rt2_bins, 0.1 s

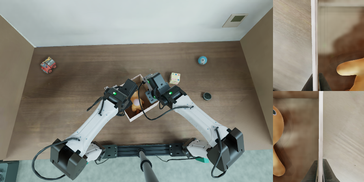R 308 -52 168, 39 20 -90, 51 -86 2, 2. L 235 114 168, 15 7 -99, 51 -86 1, 2. Camera 60 39 903, 33 -1 -94, -3 -100 0

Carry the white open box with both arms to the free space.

0 121 121 126 128 128 128 255 121 121 126 128 129 128 255
